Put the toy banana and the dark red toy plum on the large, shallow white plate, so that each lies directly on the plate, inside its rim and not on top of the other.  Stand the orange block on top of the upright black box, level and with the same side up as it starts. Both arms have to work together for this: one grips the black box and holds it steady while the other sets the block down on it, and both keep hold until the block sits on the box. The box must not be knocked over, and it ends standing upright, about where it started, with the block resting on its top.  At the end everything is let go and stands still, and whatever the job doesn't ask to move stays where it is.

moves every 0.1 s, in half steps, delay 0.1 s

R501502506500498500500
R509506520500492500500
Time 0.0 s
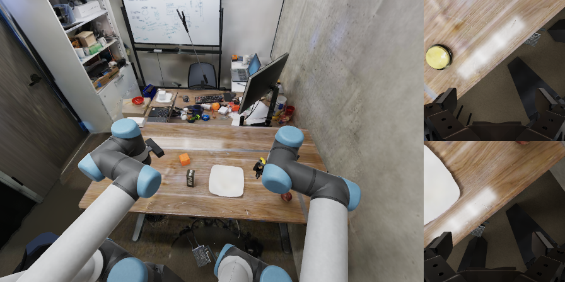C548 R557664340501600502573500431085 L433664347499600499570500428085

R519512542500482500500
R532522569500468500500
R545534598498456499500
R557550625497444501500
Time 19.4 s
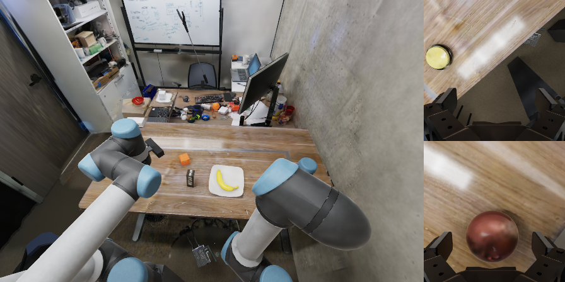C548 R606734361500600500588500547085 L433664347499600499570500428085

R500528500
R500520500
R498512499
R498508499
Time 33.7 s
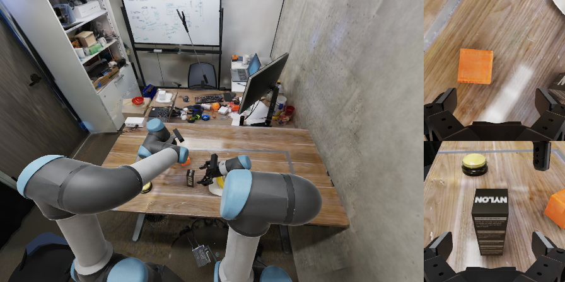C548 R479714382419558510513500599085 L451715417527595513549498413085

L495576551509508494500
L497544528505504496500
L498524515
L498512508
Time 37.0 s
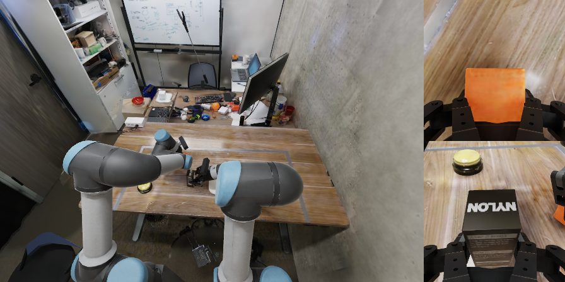C548 R468723383419557514517500598038 L456736425531594515544500410042

R500500500500500500462 L501502498500500500460
R500500500500500500462 L501502498500500500460
R500500500500500500462
hold
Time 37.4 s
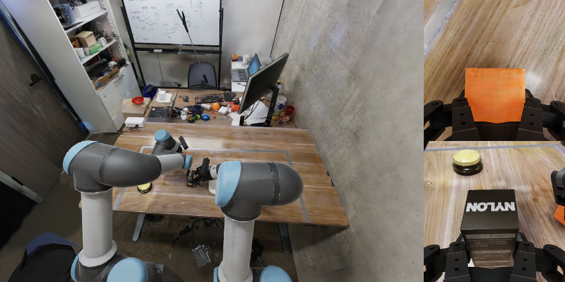C548 R468723383419557514517500598038 L456736426531594515544500410042

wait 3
L499490497
L499478497
L499466497
L498458499
L500460500
L501458503
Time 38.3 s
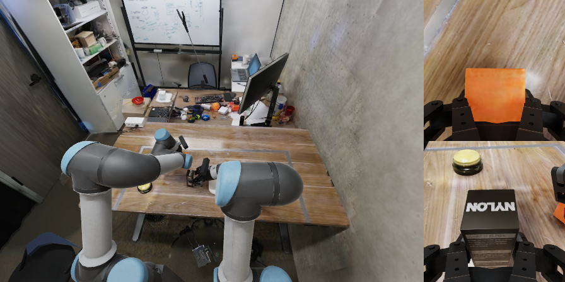C548 R468723383419557514517500598038 L456733425531594514544499410042

L500458504
L500458504
L500458504
L500458504
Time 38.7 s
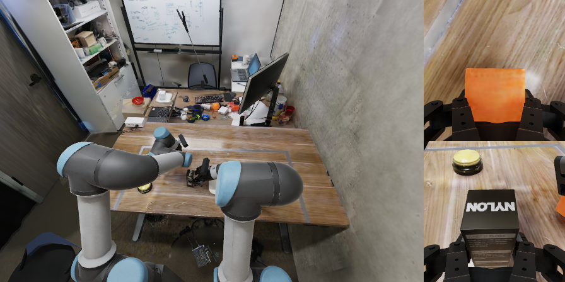C548 R468723383419557514517500598038 L456730425531594514544499410042

L500460504
L499462506
L499464506
L499466506
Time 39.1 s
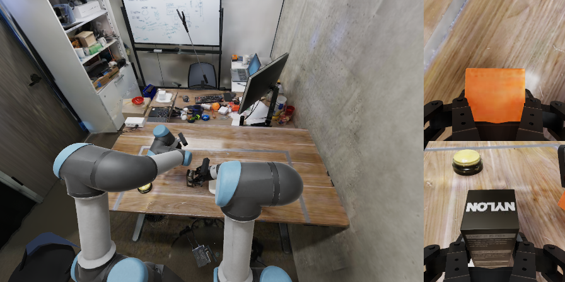C548 R468723383419557514517500598038 L456727425531594514544499410042

L500468504
L500470504
L500470504
L500472504
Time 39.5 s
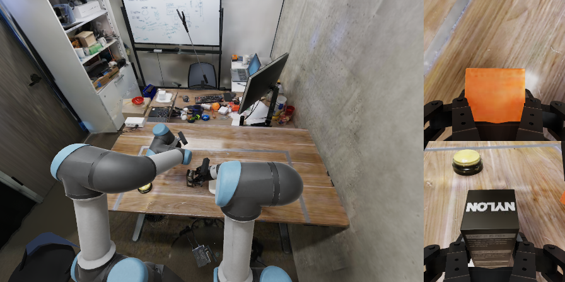C548 R468723383419557514517500598038 L456724425531594514544499410042

L499474506
L499476506
L499476506
L500478504
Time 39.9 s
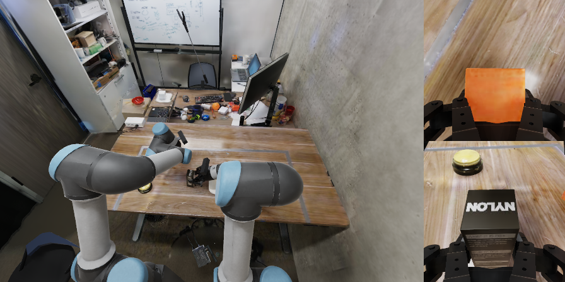C548 R468723383419557514517500598038 L456723425531594514544499410042

L500478504
L500478504
L500478504
L499478506
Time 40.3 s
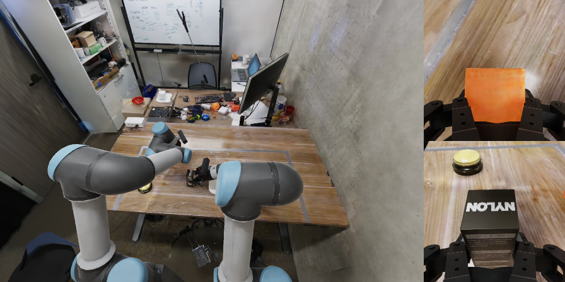C548 R468723383419557514517500598038 L456722425531594514544499410042

L499478506
L499478506
L500478504
L500478504
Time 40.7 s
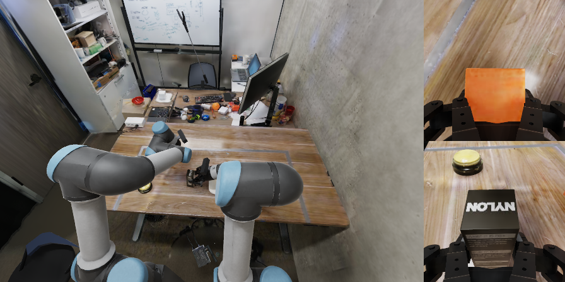C548 R468723383419557514517500598038 L456721425531594514544499410042

L500478504
L500480504
L500482504
L500484504
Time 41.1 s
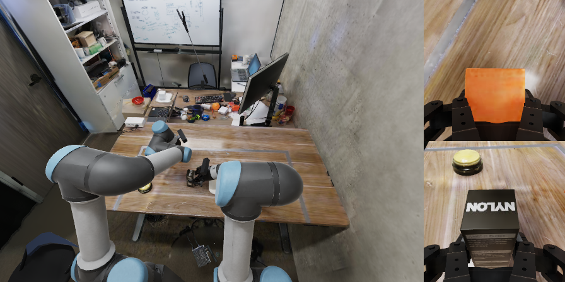C548 R468723383419557514517500598038 L456720425531594514544499410042

L500486504
L500486504
L500490504
L498494503
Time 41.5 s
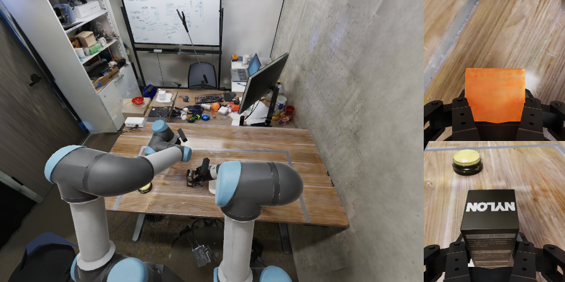C548 R468723383419557514517500598038 L456719425531594515544500410042

hold
hold
hold
hold
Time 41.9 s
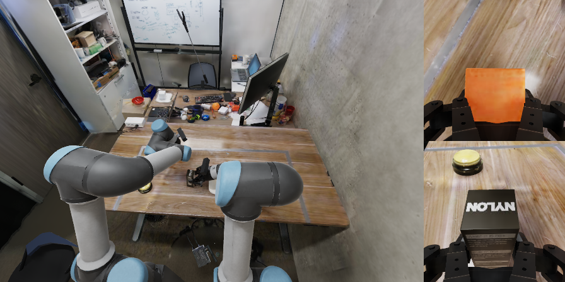C548 R468723383419557514517500598038 L456718425531594515544500410042

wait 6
L512490481499508502490
L533458436499528502490
L558418371499556502490
L576384307499584502490
L565398331499574502490
L563394302500584500490
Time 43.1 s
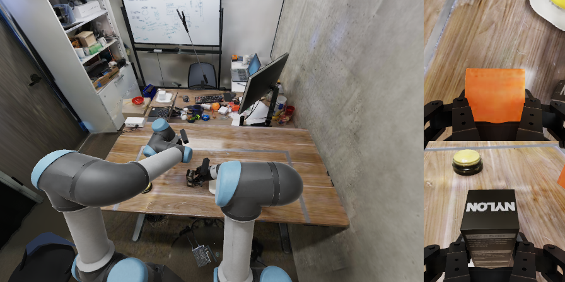C548 R468723383419557514517500598037 L462708410533594507521500402042

L551402299501582498490
L540418320501570498490
L526442366501552498490
L515464415501532498490
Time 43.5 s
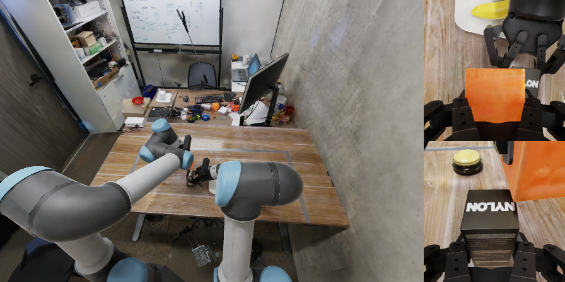C548 R468723383419557514517500598037 L468697388534594497490500400042

L508482453500518500490
L505490477500508500490
L503494488
L501496494
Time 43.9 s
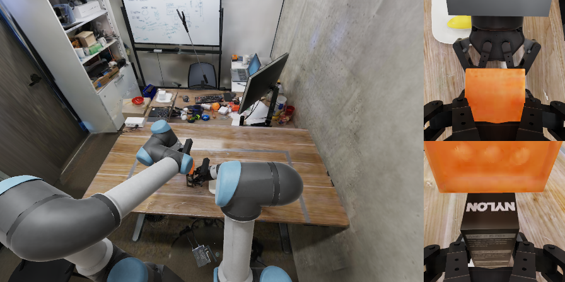C548 R468723383419557514517500598037 L469695383533594494483500401042

L500498496
hold
hold
hold
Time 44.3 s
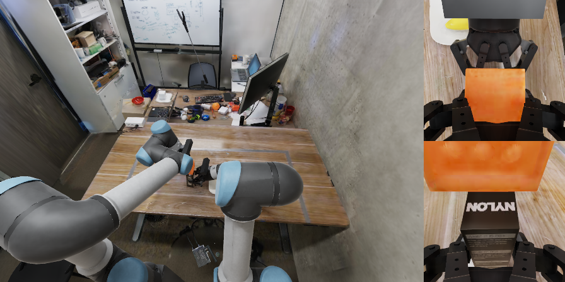C548 R468723383419557514517500598037 L469695382533594494483500402042

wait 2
L502508501
L503514502
L505518503
L505522503
L505522503
